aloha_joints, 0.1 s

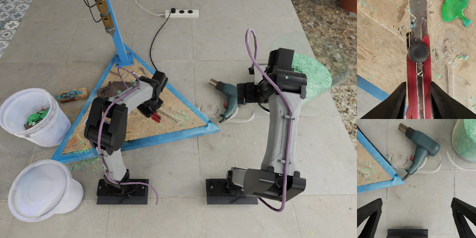R joints -12 74 90 -79 -5 -12, 273 -271 299, 46 0 -89, 2 -100 1, 90. L joints -23 106 74 -55 -14 -71, 336 133 78, 15 20 -97, 76 -65 -1, 30. Camera -138 -8 904, 46 0 -89, 0 -100 0
[-0.395, 1.843, 1.296, -0.957, -0.242, -1.247, 0.34, -0.206, 1.287, 1.567, -1.379, -0.095, -0.206, 1.00]

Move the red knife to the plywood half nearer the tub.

[-0.453, 1.953, 1.309, -0.852, -0.240, -1.199, 0.28, -0.206, 1.287, 1.567, -1.379, -0.095, -0.206, 1.00]
